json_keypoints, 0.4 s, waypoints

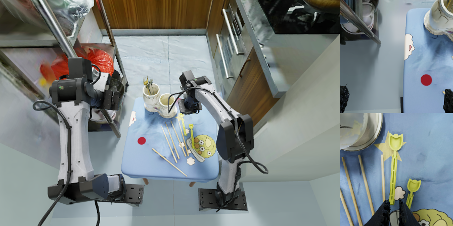R 370 -58 116, 12 7 -99, 25 -97 -4, 12. L 280 273 304, 48 0 -87, -2 -100 -1, 94. Camera -102 19 869, 52 1 -85, 5 -100 2
{"right": {"points": [355.6, -66.3, 235.2, 365.9, -42.4, 117.0, 373.7, -73.0, 115.7]}, "left": {"points": [222.2, 273.3, 408.6, 279.3, 216.0, 303.2, 281.5, 330.0, 304.1]}}

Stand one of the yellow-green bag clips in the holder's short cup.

{"right": {"points": [353.0, -88.1, 186.1, 343.7, -60.2, 67.3, 348.6, -107.7, 65.4]}, "left": {"points": [222.0, 273.3, 408.7, 279.2, 216.0, 303.4, 281.3, 330.0, 304.2]}}
